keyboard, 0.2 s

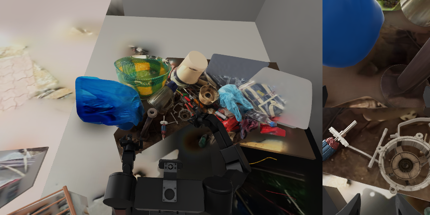R 226 1107 603, -58 70 40, 67 14 73, 37. L -165 1140 483, 3 38 92, 100 -1 -3, 99. Camera 1229, 2 85 53, 100 -2 0

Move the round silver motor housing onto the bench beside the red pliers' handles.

-
